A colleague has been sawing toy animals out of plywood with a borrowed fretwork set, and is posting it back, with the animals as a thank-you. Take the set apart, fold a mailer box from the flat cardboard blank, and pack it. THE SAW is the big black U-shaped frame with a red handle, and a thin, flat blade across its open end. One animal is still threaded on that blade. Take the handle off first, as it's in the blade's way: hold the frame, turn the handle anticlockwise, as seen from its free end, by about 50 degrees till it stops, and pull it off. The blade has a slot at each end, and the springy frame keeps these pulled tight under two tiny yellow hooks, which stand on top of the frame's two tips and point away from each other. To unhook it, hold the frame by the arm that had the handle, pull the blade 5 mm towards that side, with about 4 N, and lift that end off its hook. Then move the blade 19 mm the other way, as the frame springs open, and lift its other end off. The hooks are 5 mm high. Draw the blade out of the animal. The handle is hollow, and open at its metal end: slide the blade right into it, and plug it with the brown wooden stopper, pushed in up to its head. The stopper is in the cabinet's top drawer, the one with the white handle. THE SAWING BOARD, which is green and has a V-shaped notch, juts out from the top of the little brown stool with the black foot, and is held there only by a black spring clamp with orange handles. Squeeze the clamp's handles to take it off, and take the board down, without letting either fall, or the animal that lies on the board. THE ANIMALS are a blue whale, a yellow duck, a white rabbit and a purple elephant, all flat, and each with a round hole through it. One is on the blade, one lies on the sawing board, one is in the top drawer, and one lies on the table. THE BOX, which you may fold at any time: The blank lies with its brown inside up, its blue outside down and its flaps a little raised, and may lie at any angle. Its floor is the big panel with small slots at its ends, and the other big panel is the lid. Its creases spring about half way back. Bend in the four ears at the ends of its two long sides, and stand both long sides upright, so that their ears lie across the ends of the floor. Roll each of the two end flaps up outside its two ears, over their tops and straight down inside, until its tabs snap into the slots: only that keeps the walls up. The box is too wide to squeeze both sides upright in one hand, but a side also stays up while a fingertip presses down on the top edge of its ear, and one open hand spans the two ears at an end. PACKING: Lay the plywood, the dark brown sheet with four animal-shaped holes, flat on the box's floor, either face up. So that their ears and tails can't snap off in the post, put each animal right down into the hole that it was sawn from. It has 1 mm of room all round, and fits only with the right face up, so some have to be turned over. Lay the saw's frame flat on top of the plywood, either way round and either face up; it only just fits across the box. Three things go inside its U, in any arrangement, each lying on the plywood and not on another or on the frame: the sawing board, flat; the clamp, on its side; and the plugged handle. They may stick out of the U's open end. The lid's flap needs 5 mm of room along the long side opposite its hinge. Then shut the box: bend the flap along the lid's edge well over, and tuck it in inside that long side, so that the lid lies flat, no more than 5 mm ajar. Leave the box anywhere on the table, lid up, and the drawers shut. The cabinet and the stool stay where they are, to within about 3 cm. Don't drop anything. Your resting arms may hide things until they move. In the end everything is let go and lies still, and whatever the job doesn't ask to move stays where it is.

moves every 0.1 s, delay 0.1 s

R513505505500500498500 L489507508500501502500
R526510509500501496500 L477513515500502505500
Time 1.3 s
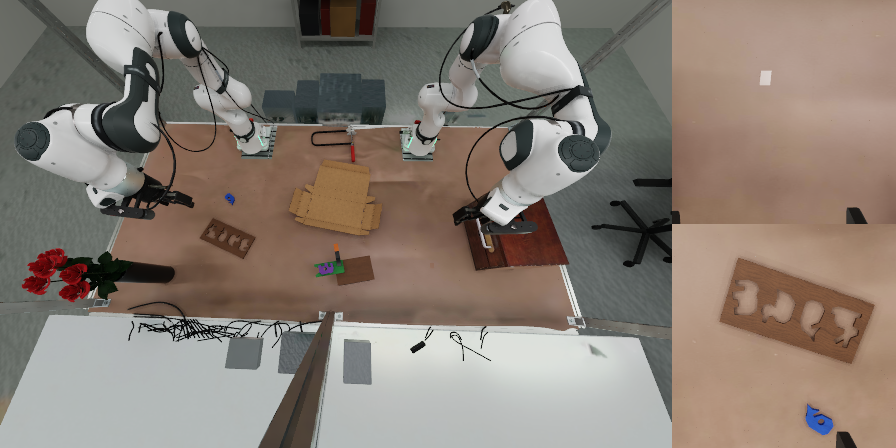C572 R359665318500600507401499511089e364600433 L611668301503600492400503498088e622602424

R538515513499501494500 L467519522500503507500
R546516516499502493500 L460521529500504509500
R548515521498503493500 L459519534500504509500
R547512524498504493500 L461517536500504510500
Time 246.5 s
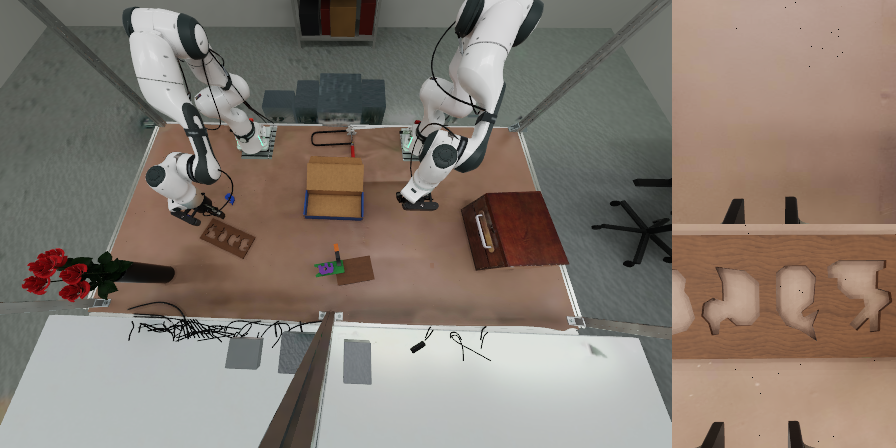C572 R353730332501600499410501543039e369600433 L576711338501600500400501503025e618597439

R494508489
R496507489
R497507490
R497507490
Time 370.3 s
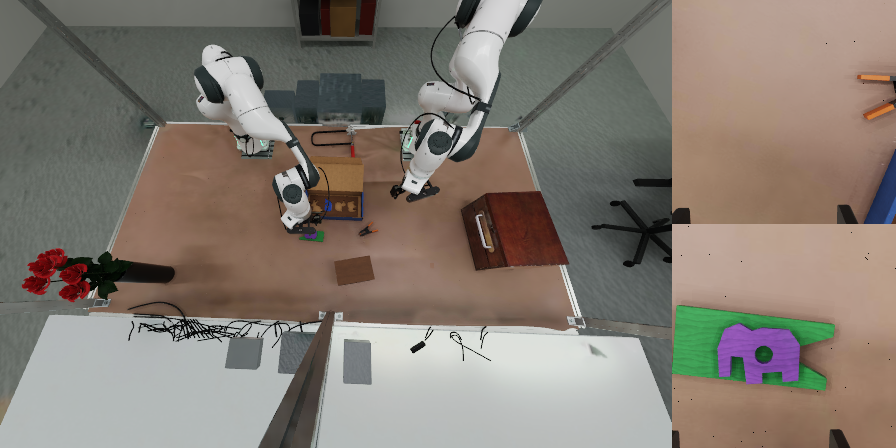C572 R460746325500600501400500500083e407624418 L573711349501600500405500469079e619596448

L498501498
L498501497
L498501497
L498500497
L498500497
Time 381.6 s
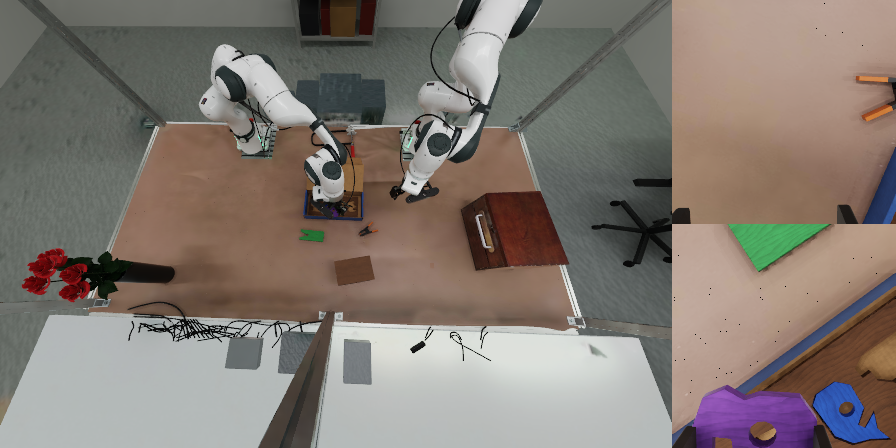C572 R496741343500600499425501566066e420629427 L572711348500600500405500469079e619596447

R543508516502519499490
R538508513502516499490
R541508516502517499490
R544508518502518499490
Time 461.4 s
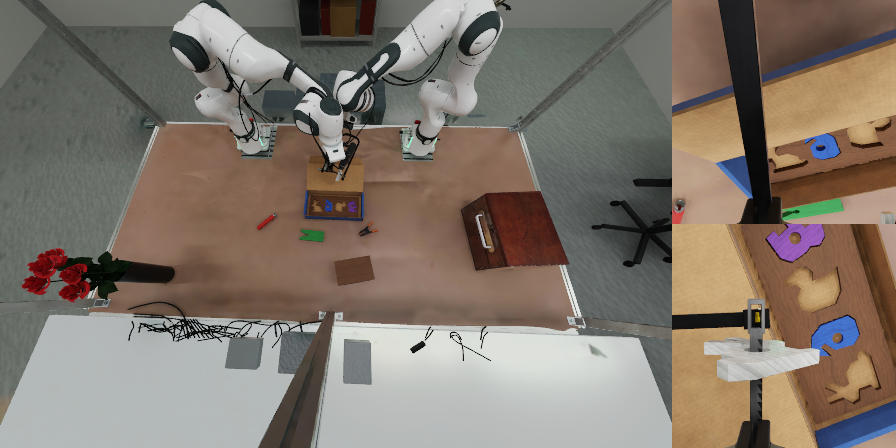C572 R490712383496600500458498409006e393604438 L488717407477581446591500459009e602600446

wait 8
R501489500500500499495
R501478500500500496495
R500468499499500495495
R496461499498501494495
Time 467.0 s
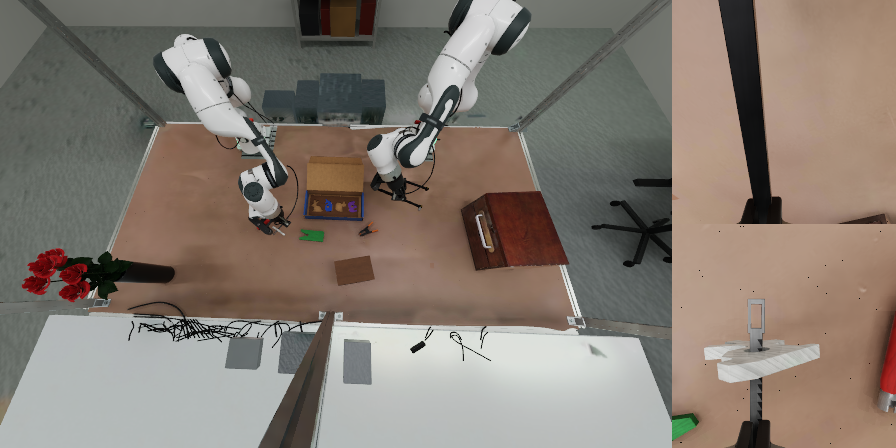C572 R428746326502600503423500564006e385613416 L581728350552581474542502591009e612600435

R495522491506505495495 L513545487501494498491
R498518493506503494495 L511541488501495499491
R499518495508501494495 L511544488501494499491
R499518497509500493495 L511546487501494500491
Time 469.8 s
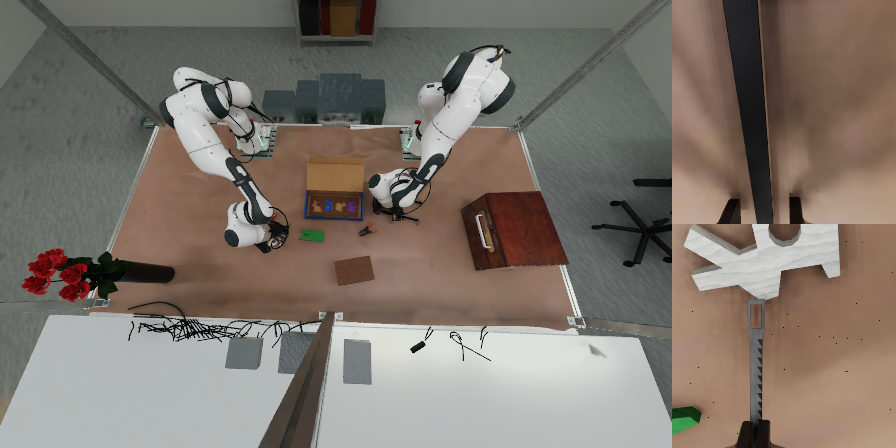C572 R431757326533586538424501565006e376632396 L590766343556581483528500596030e610619402

R507473523492503508495 L488479504
R502468530489503511495 L485468506
R495466537487503513495 L485459508
R480473546486503515495 L491452509
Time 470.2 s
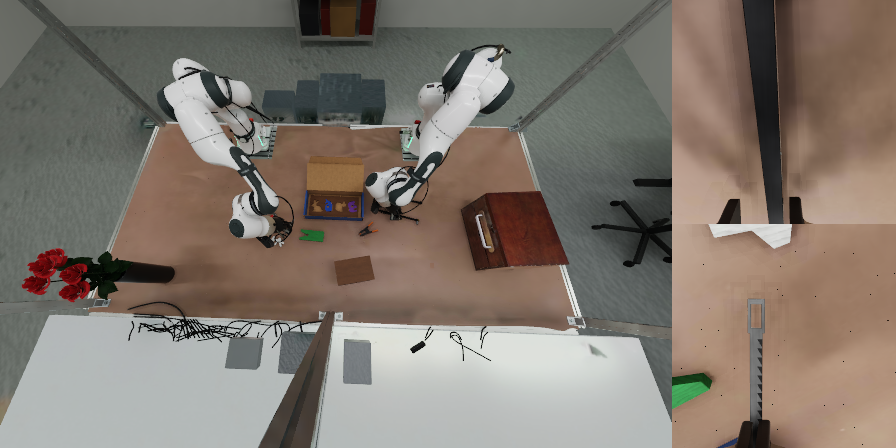C572 R437750330530590531425502567006e379623403 L585762343556581482529502596030e610618404

R467481551486504516495 L498449508
R458488553487504516495 L502450508503500500500
R455493554487505515495 L506451510504501500500
R456495552486505515495 L508452512504501500500
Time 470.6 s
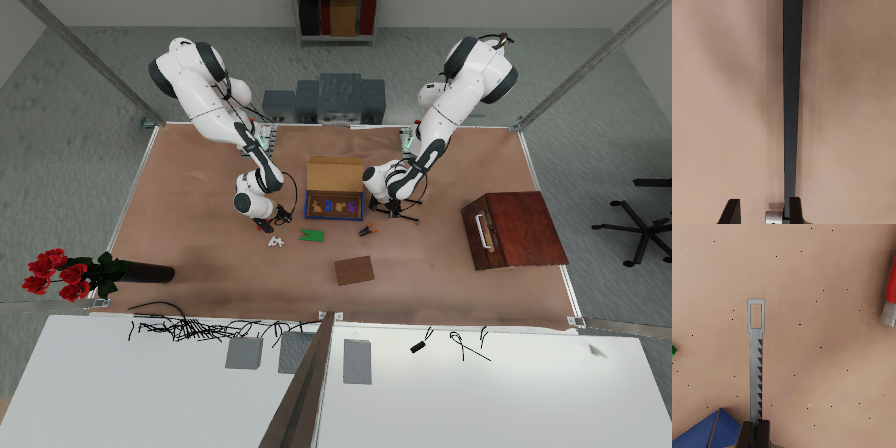C572 R434747341521596521427500568006e380612415 L583751342556580481528503596030e610613409

R459496549487504514495 L508455514504501499500
R467494539489503511495 L508465515503501499500
R472496533490502509495 L507476515503501500500
R475497527491502507495 L507487515504500500500
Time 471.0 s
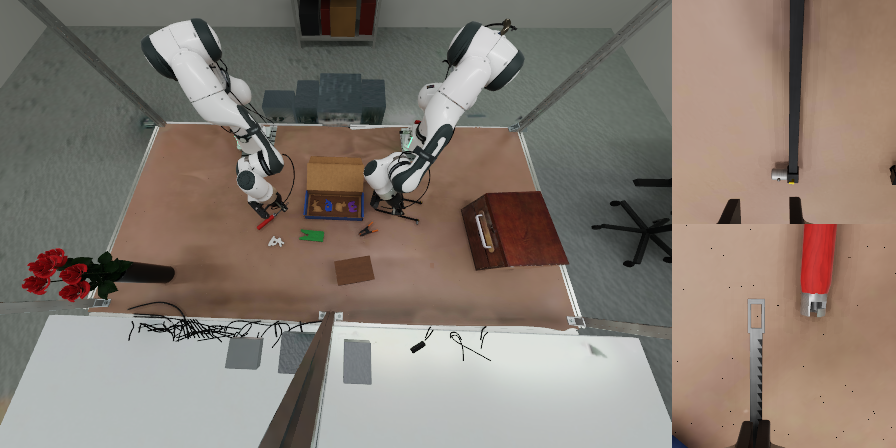C572 R425748353509599511429499571006e379605426 L583739341557580480529503596030e611608416

R476500524492502507495 L507493515504500500500
R478500522493502506495 L506496514504500500500
R481499519493502505495 L505496513504500501500
R483497516493502504495 L505495513504500501500
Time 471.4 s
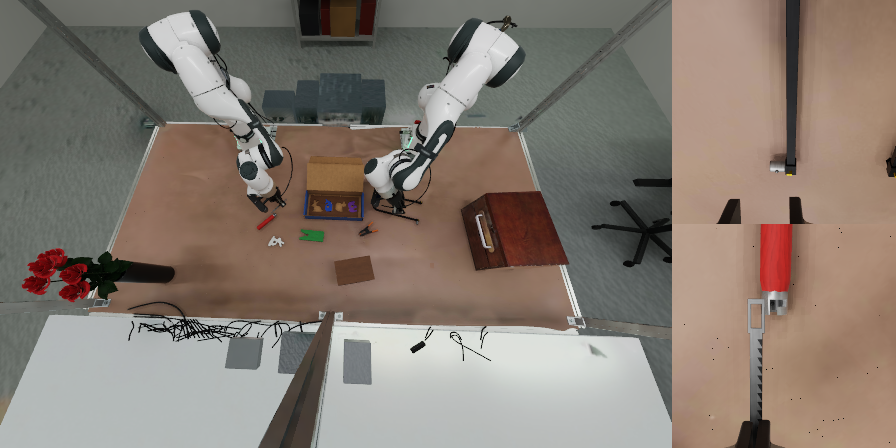C572 R422749358505600508430498572006e379603430 L583739342557580481528503596030e611607417

R484496515493501504495 L504494510503501501500
R485495514494501504495 L504494506
R485495514494501504495 L502495503
R486494514494501504495
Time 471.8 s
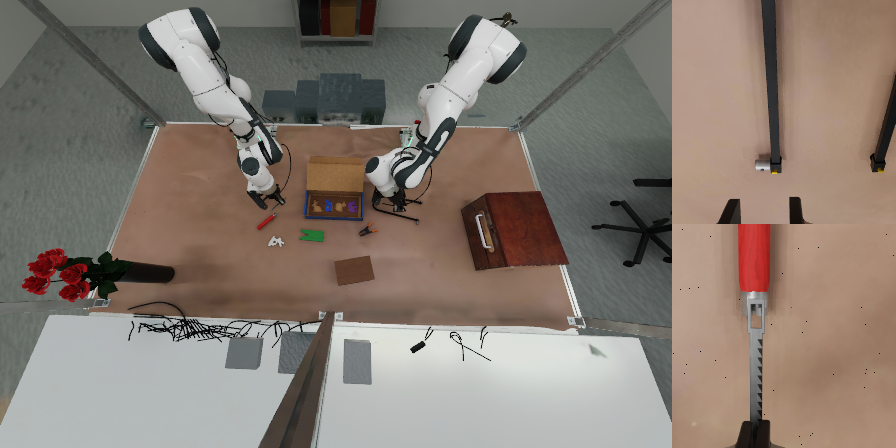C572 R420751361502600505431498573006e378602432 L585737345557581483529500596030e612606420

R488493511495501503495
R490492510496501502495 L499503499
R491492507496500501495 L499504498
R491492506496500501495 L499504498
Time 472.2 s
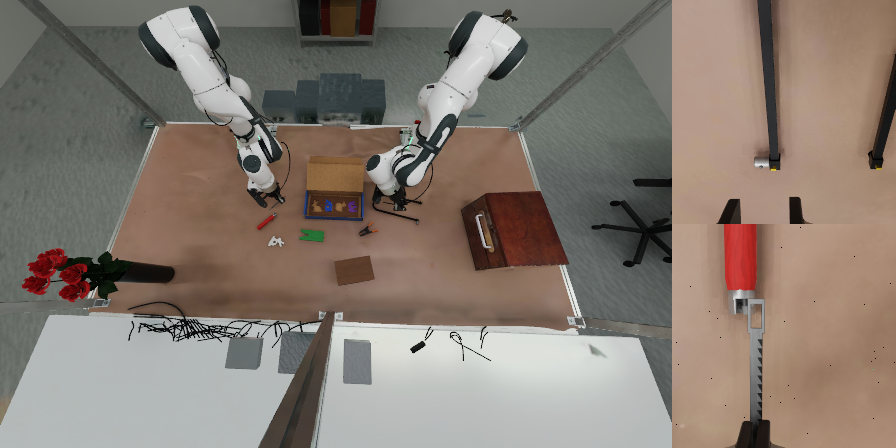C572 R419751362501600504432498573006e378602433 L585737345556581482529500596030e612605421

R491492506496500501495 L499503498
R491492506496500501495 L498503499
R492492507497500501495 L498503499
R494494506 L498503499
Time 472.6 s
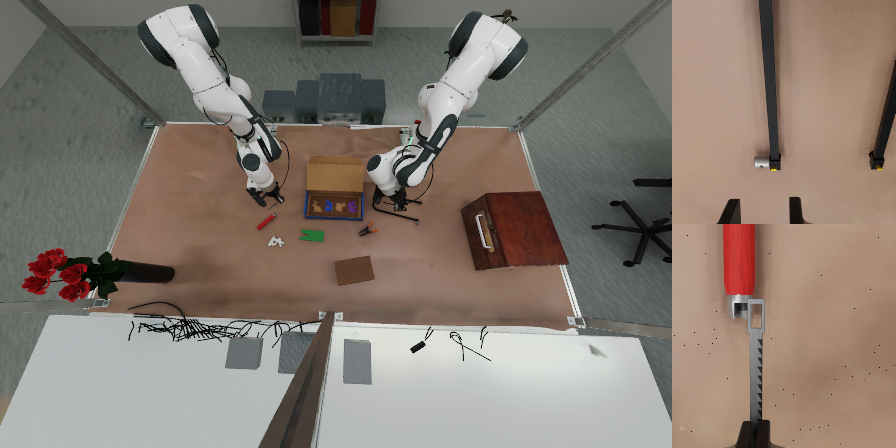C572 R418751362501600502432499573006e378601434 L585737345556581483529500596030e612605421

R497496504 L498503499
R499499501 L498502499
L498502499
R501503498 L498501498
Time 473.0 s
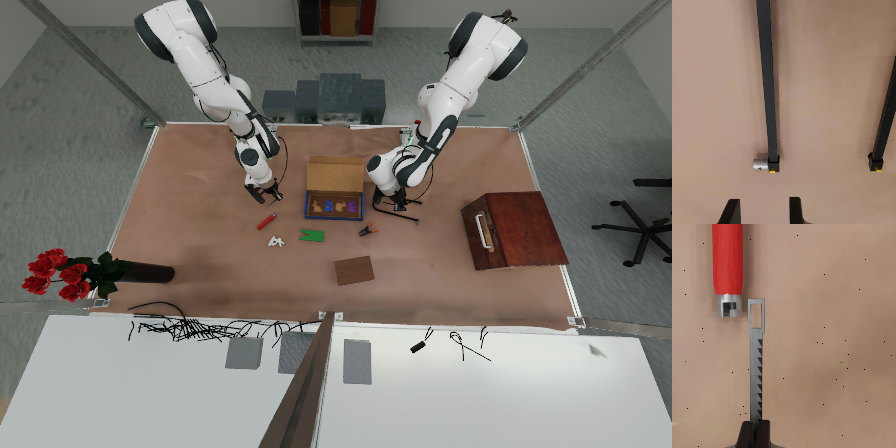C572 R417749364500600500432500573006e376599437 L585737345556581483529500596030e612605421

R501503497 L498500498
R501503497 L498499497
R501503498 L498498497
R501503498 L498499498
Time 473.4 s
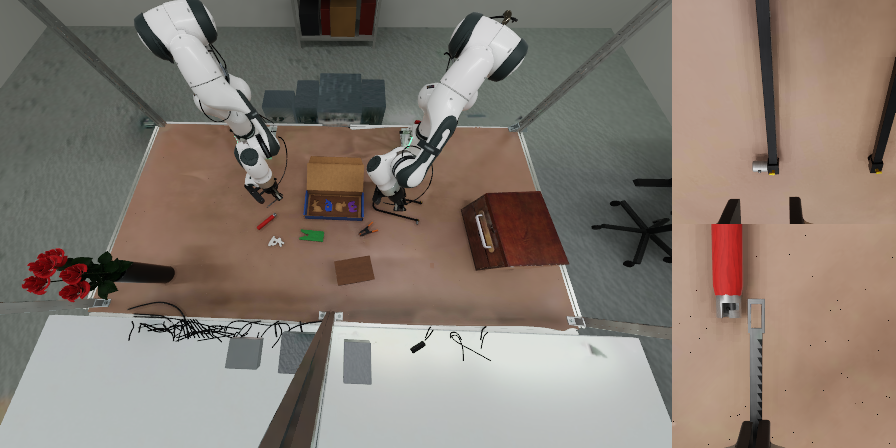C572 R417749364500600500432500573006e376599438 L585738345556581483529500596030e612605420

R501503498
R501503498
R501503498
R501503498
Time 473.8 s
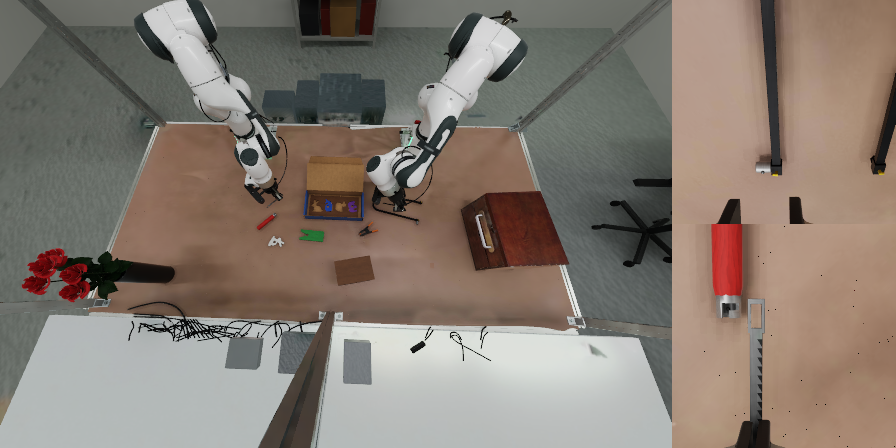C572 R417749364500600500432500573006e376599438 L584738345556581483529500596030e612606420

R501503498
R501503498 L502499500
R501502498 L502499500
R501501498 L502499500
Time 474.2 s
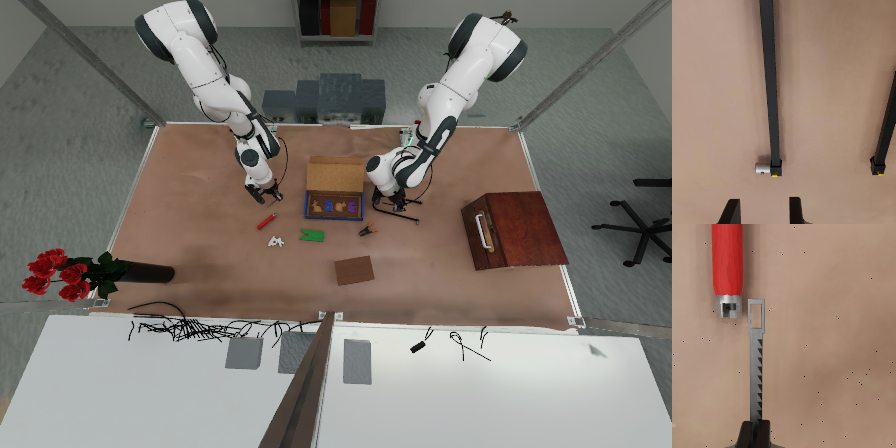C572 R417749364500600500432500573006e377600437 L584738345556581483529500596030e612606420

hold
hold
hold
hold
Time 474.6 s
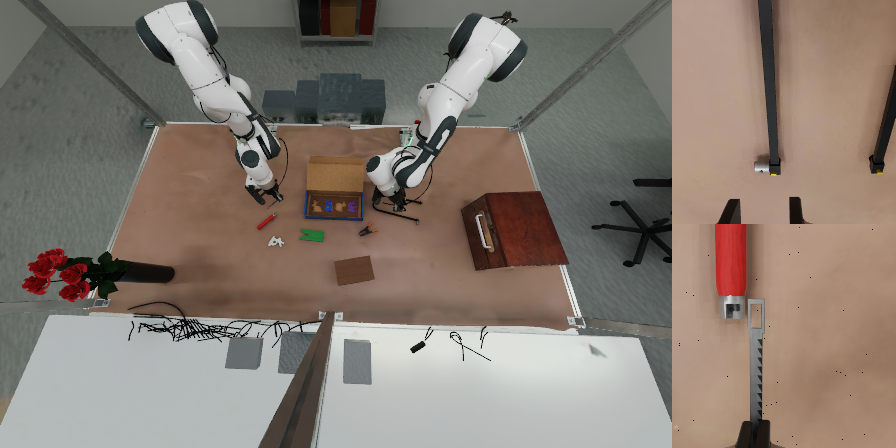C572 R417750363500600500432500573006e377600436 L584738345556581483529500596030e612606420

hold
R508509502
R516519502
R523527503
R528531504
R525528503
R520525501
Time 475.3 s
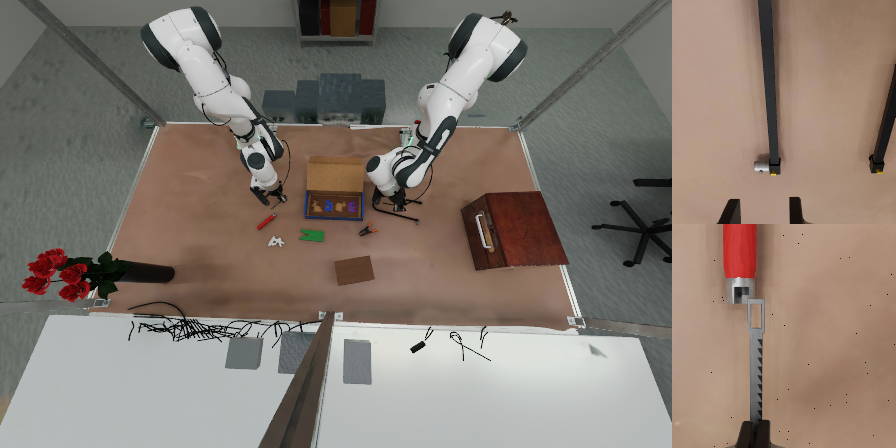C572 R422755364500600500431500573006e380603431 L585738345556581483529500596030e612606420

R515521499
R510514499
R506512498
R504510499
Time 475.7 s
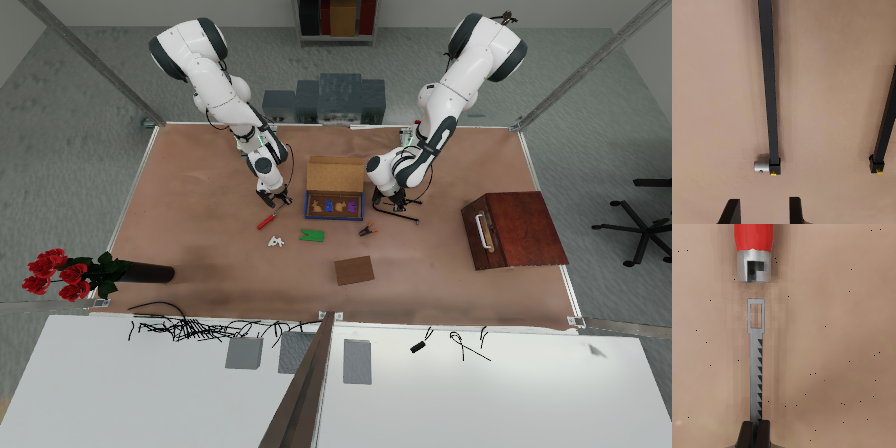C572 R425762364500600501431500572006e384606426 L585738345556581483529500596030e612606420

R502509499
R501509499
R500510498
R500508498
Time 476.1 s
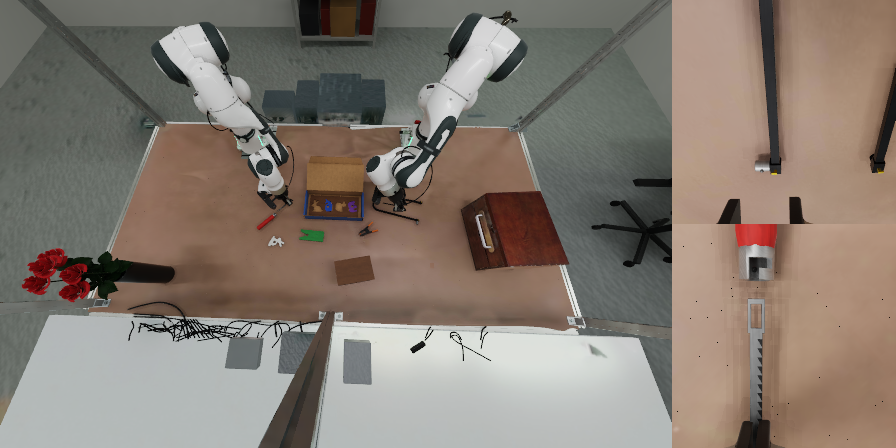C572 R425765364500600501431500572006e385608424 L585738345556581483529500596030e612606420

R500507498
R500507498
R501505498
R501503499
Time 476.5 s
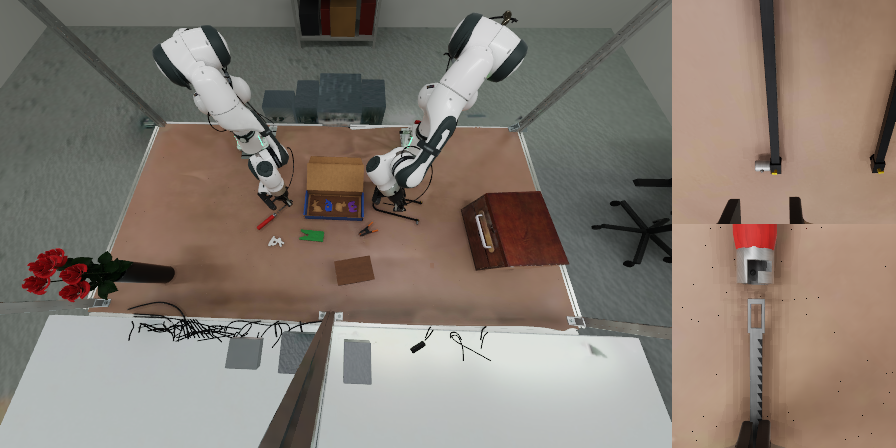C572 R425766363500600501431500572006e385609422 L585738345556581483529500596030e612606420

R501502499
hold
hold
hold
R500501499
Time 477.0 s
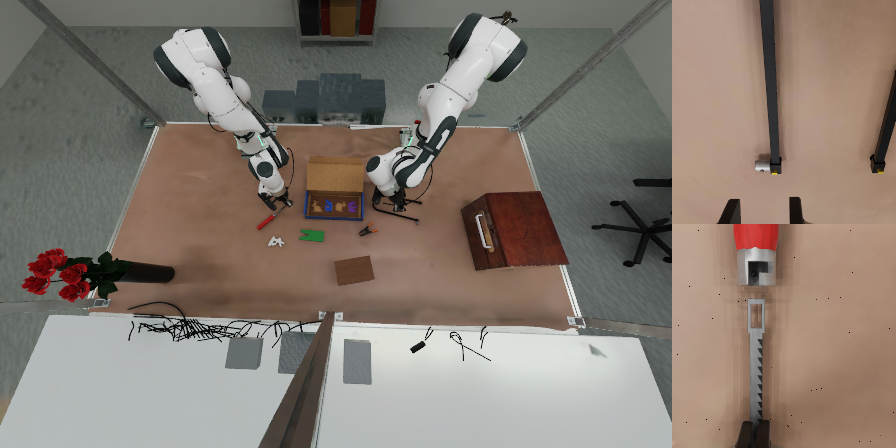C572 R425767363500600501431500573006e386609422 L585738345556581483529500596030e612606420

R499501499
R497501498
R496501497
R496500496
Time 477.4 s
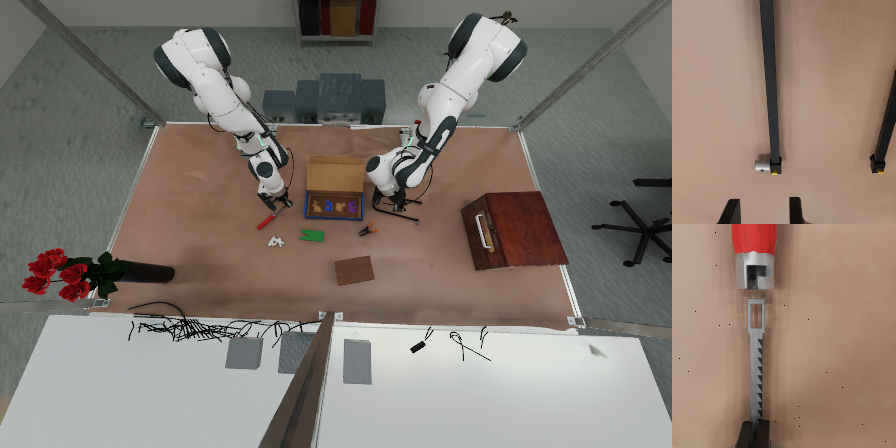C572 R425767363500600500432500573006e386609422 L585738345556581483529500596030e612606420

R496500496
R495500495
R495500495
R494500496
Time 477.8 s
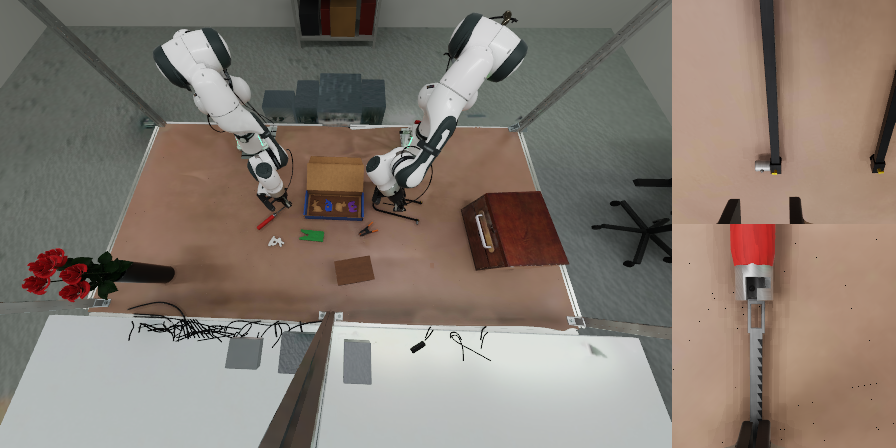C572 R424767361500600500433500574006e385609421 L585738345556581483529500596030e612606420

R494500497
R494500497
R494500496
R494500495
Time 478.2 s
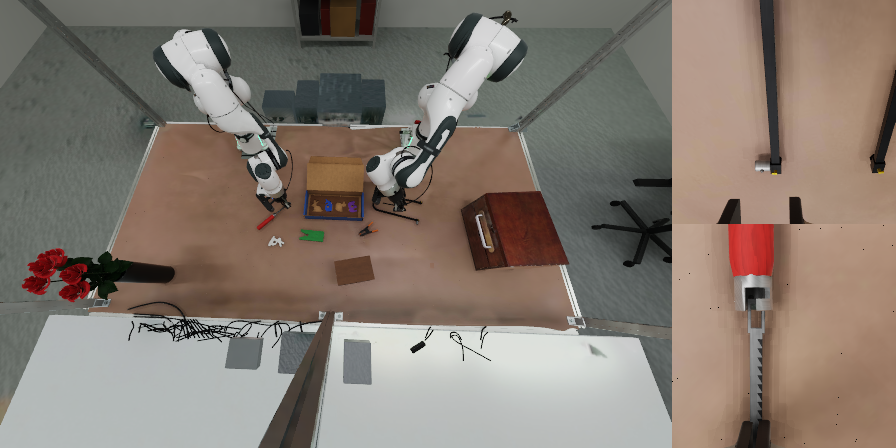C572 R423767361500600500433500574006e385609421 L585738345556581483529500596030e612606420

R495500495
R495500495
R495500495
R494500496
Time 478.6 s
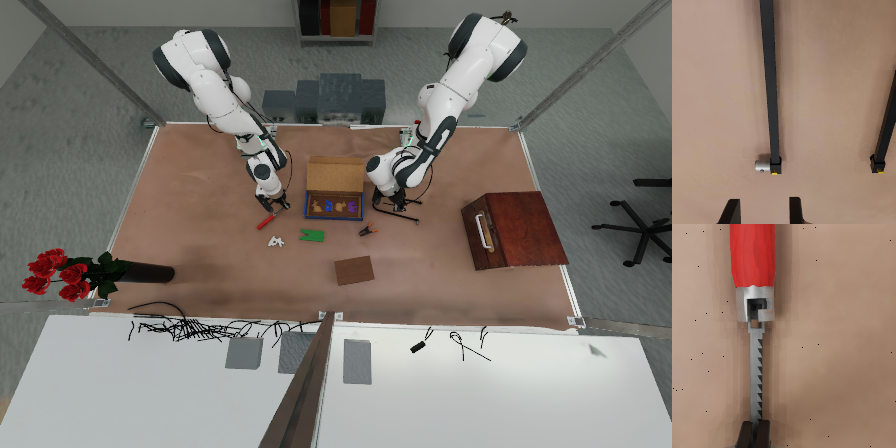C572 R422767360500600500433500575006e385610421 L585738345556581483529500596030e612606420

R493500496
R490500494
R488500492
R485499489
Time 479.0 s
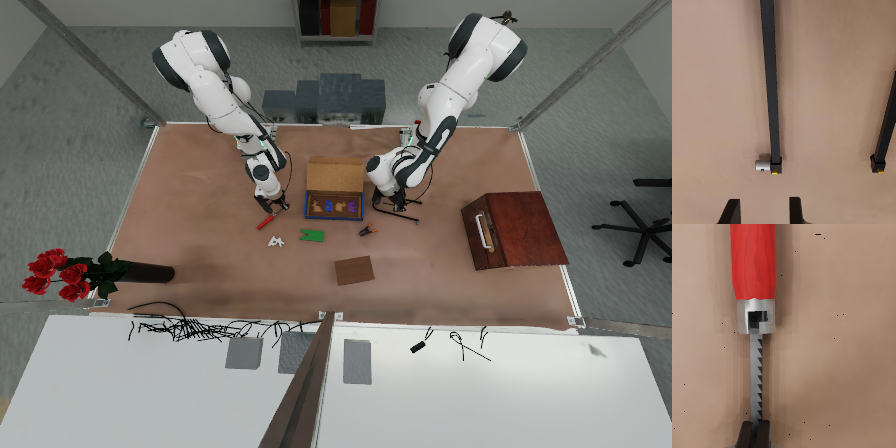C572 R420767358500600499433500574006e384610420 L585738345556581483529500596030e612606420

R484500487
R484500487
R486500489
R488500491
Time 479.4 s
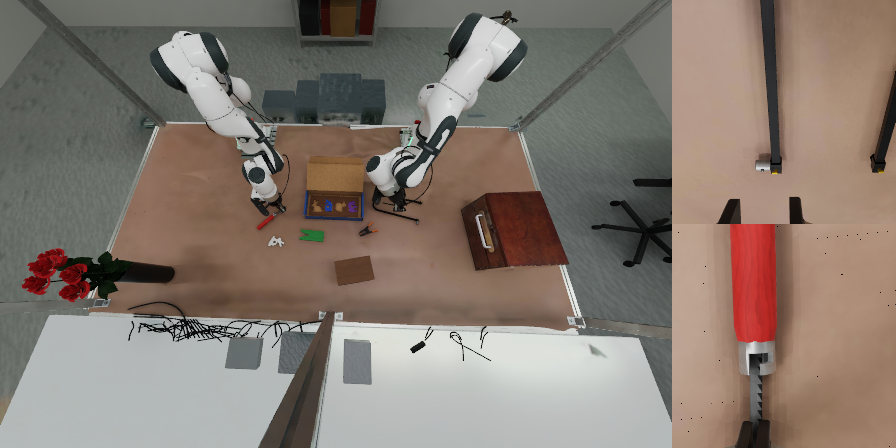C572 R417767355500600499433501574006e383610419 L585738345556581483529500596030e612606420

R492500495
R493499496
R493499497
R491499496
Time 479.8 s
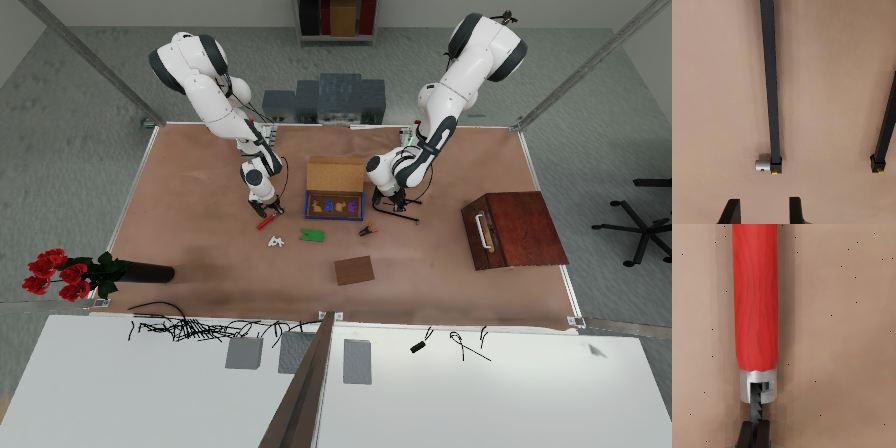C572 R414767352500600498433501574006e382611418 L585738345556581483529500596030e612606420

R490499495
R492499497
R494499499
R496499501
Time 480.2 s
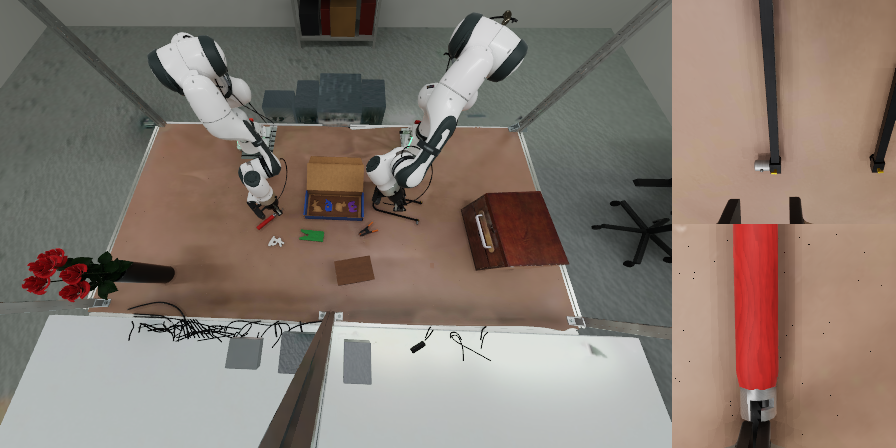C572 R413767351500600498433501574006e382611417 L585738345556581483529500596030e612606420

R497499502
R498499502
hold
R502499502
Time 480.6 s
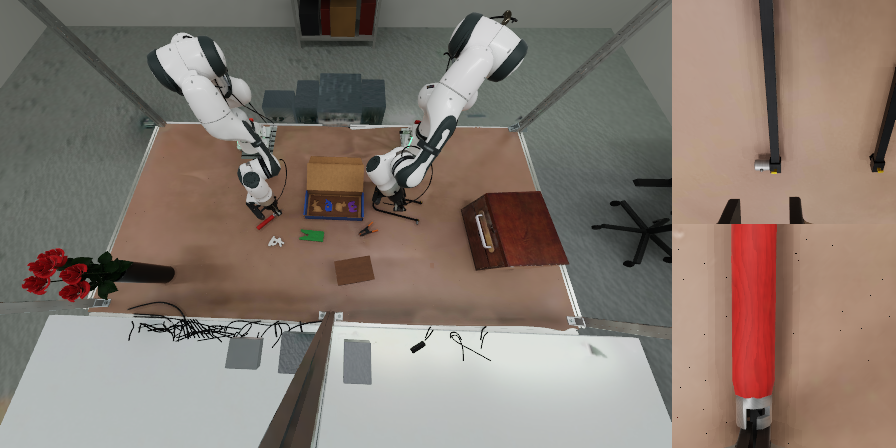C572 R411767350499600500431500573006e381611417 L585738345556581483529500596030e612605420

R503499502
R503499502
R502499501
hold
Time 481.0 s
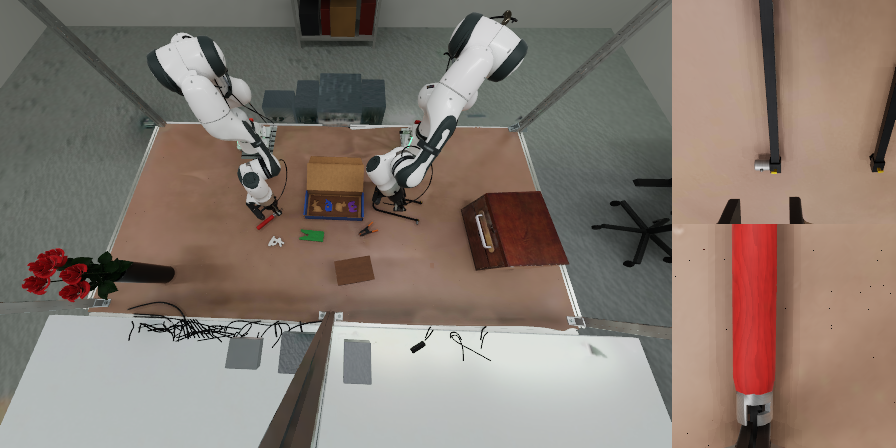C572 R412767351500600500431500573006e381611417 L585738345556581483529500596030e612605420

hold
hold
hold
R500499500499500500516
R500499500499500500516
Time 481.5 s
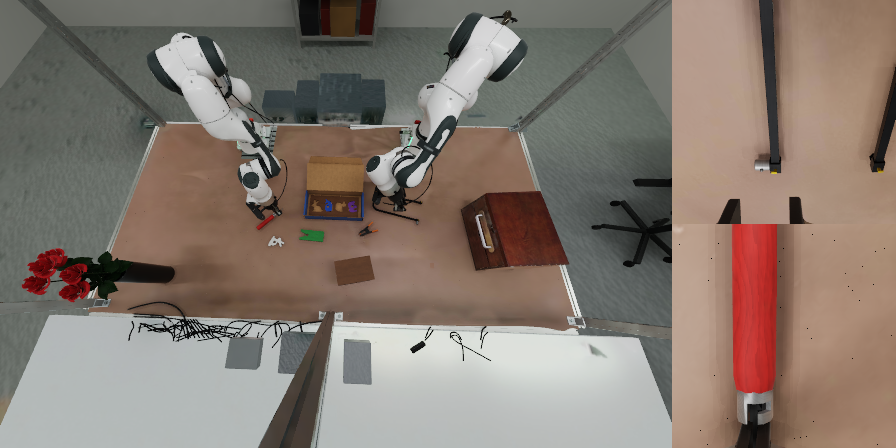C572 R412767351500600500432500573006e381611417 L585738345556581483529500596030e612605420

R500499500499500500516
R500499500499500500506
hold
hold
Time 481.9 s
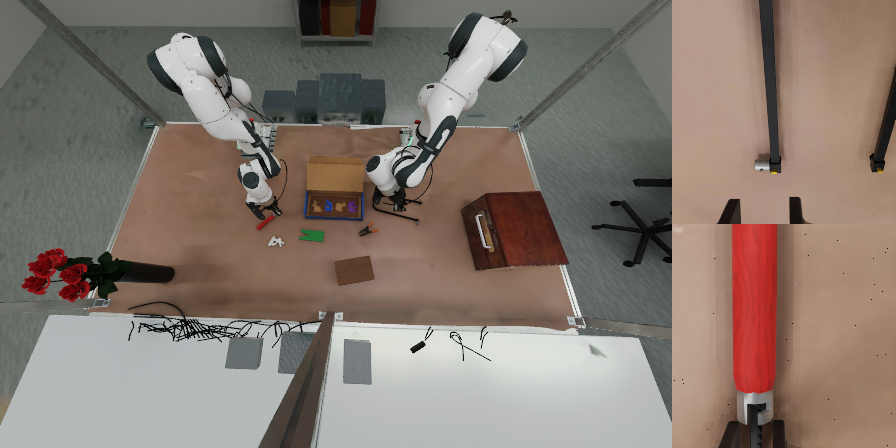C572 R412767351500600500432500573022e381611417 L585738345556581483529500596030e612605420

hold
hold
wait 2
R499500502
R499500502
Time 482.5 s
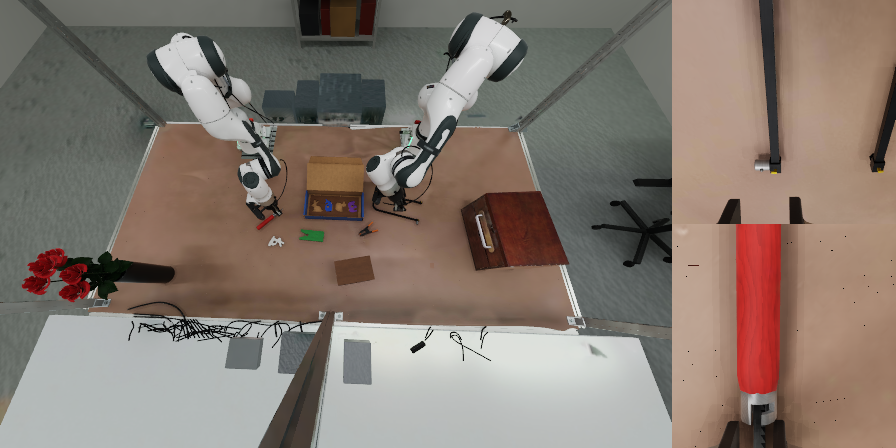C572 R412767350500600500432500573022e381611417 L585738345556581483529500596030e612605420

R499500502
R499492502
R499483501
R499470501
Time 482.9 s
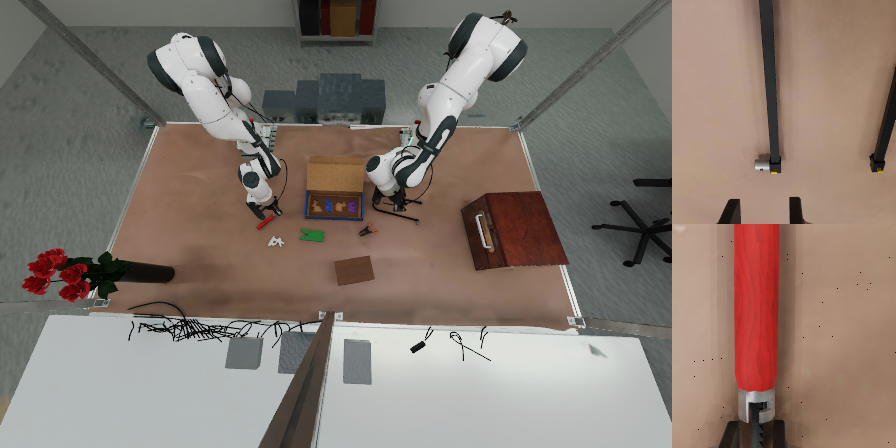C572 R412767351501600500432501573022e381610418 L585738345556581483529500596030e612605420

R499459502
R500446505
R501437507502501501500
R501450508
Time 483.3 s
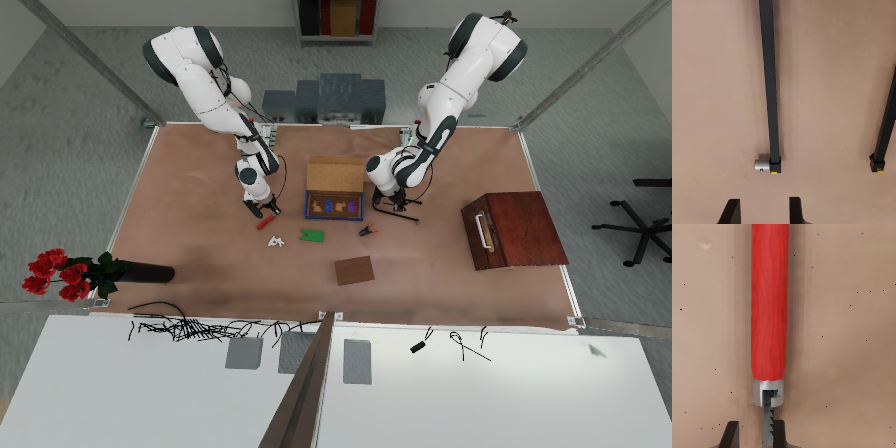C572 R412755349500600499431501573022e379606424 L585738345556581483529500596030e612605420

R501467508
R501486508
R500498508
R501502506
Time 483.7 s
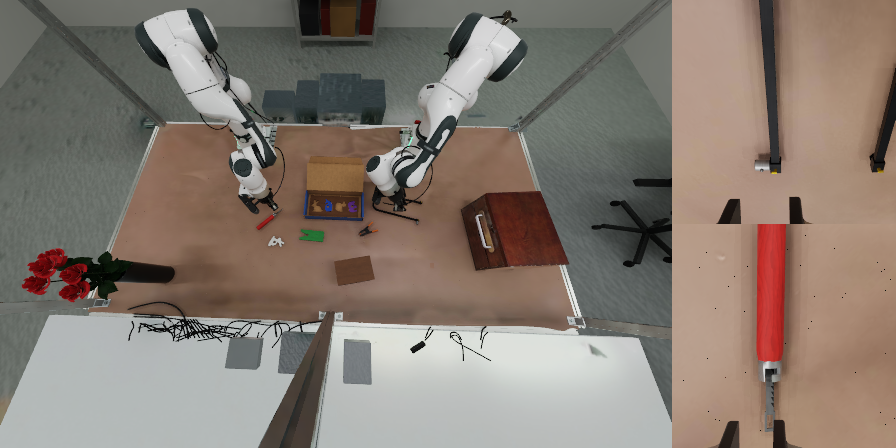C572 R412747350499600498431501573022e376602431 L585738345556581483529500596030e612605420

R502501504
R502500502
hold
hold
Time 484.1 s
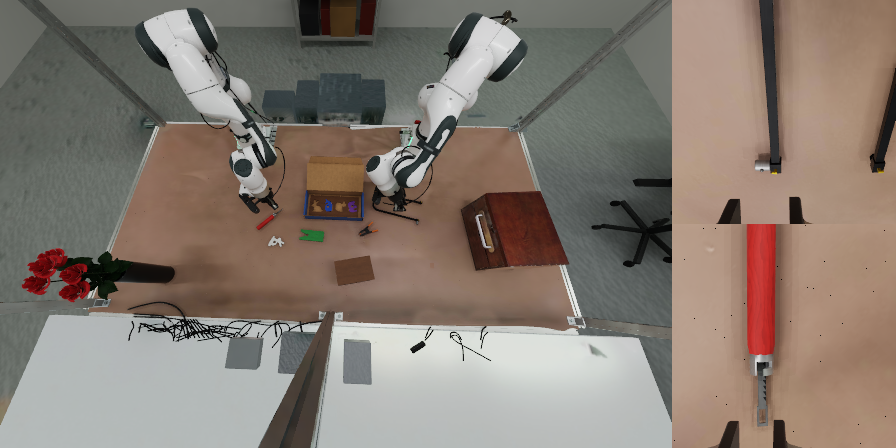C572 R413748352500600500432500573022e376602432 L585738345556581483529500596030e612605420

R501499498
R500499497
R500499497
R500500497
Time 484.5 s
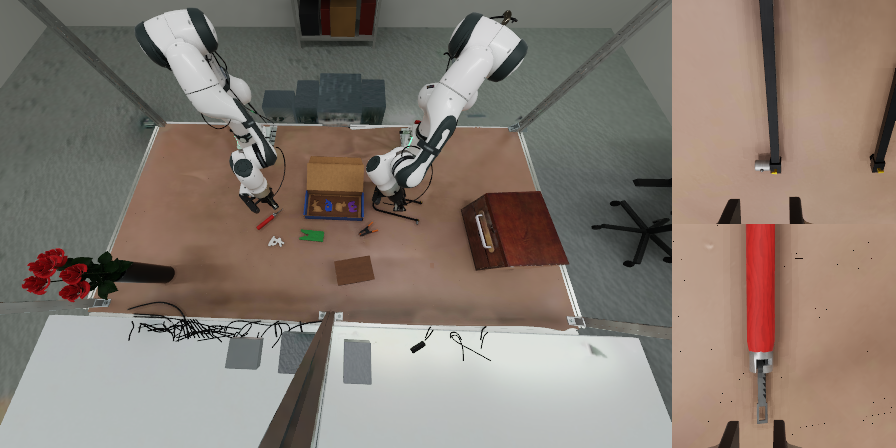C572 R413747352500600500432500574022e377602432 L585738345556581483529500596030e612605420

hold
hold
hold
hold
